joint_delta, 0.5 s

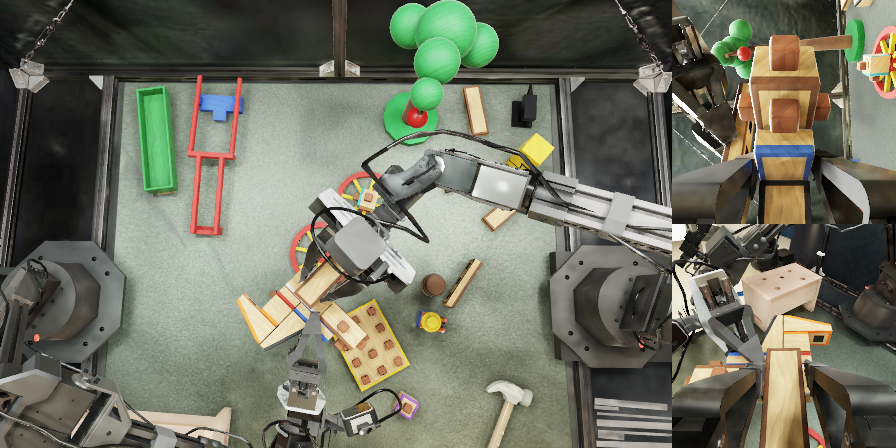R joints -23 9 12 66 61 -101, 23 26 237, -61 63 -47, 69 72 6, 31. L joints -32 37 3 80 104 -35, -20 30 186, 97 -24 0, 2 8 -100, 31. Camera 14 -3 861, 15 1 -99, 1 -100 0

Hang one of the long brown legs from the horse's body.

R502492517516481477469 L500500500500500500469
